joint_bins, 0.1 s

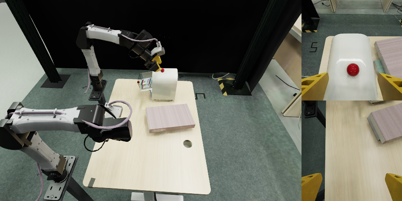R joints 7 87 84 -80 -40 -73, 263 -170 236, 1 65 -76, 99 -10 -7, 93. L joints -5 88 81 -34 -4 -4, 442 279 259, 75 1 -66, 1 -100 0, 71. Camera 444 -575 836, -5 69 -72, 100 6 0

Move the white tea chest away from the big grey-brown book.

128 128 128 128 128 128 254 128 130 127 131 127 127 176
